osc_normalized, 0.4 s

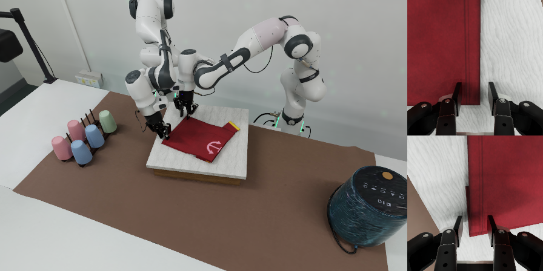R 495 -170 132, -4 27 -96, 19 95 25, 36. L 320 -134 127, 17 -3 -99, -18 -98 0, 36. Camera 1245 288 1047, -65 -22 -73, -33 95 0

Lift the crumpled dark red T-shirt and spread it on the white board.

[0.001, -0.002, 0.000, 0.000, 0.000, 0.000, 1.00, -0.002, -0.001, 0.000, -0.001, 0.000, 0.007, 0.99]
